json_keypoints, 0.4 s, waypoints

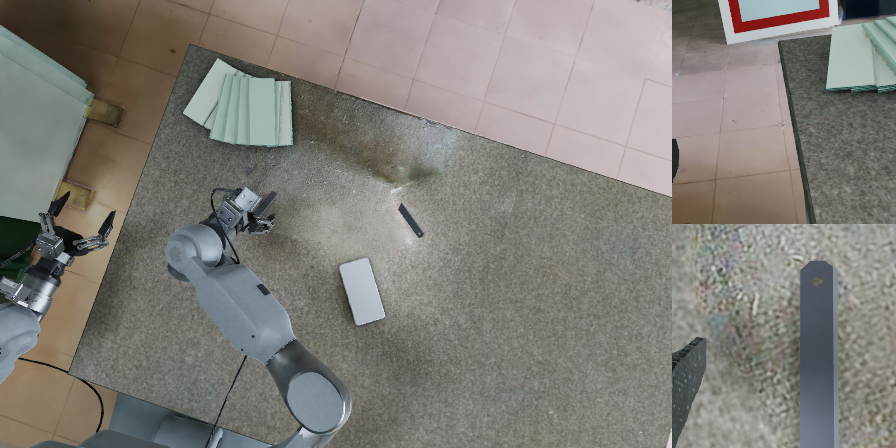R 638 -102 38, 42 -16 -89, -38 -93 -2, 85. L 542 220 164, 95 -12 -29, -13 -99 -1, 100. Camera 537 -326 1226, 9 3 -100, 26 -96 -1
{"right": {"points": [587.4, -83.3, 145.3, 657.9, -53.9, 39.0, 618.2, -150.7, 37.4]}, "left": {"points": [427.7, 233.8, 199.2, 534.0, 160.0, 163.6, 549.3, 279.4, 165.2]}}

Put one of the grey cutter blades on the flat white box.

{"right": {"points": [587.8, -81.6, 129.5, 656.9, -56.0, 21.4, 613.4, -151.2, 21.7]}}
